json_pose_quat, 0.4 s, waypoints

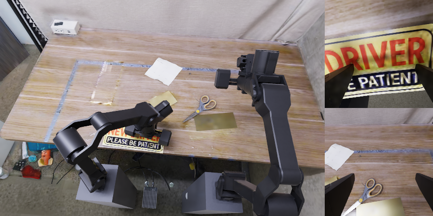R 354 -246 277, 76 3 -65, 1 -100 -2, 86. L 189 65 15, 0 1 -100, -22 -98 -1, 86. Camera -103 3 838, 48 1 -88, 7 -100 2
{"right": {"position": [0.354, -0.246, 0.277], "rotation": [0.013, -0.910, -0.002, -0.415], "gripper": 0.086}, "left": {"position": [0.189, 0.065, 0.015], "rotation": [0.003, -0.994, 0.109, -0.002], "gripper": 0.086}}

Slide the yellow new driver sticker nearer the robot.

{"right": {"rotation": [0.014, -0.909, -0.003, -0.416]}, "left": {"position": [0.193, 0.051, 0.015], "rotation": [0.000, -0.996, 0.086, 0.001]}}
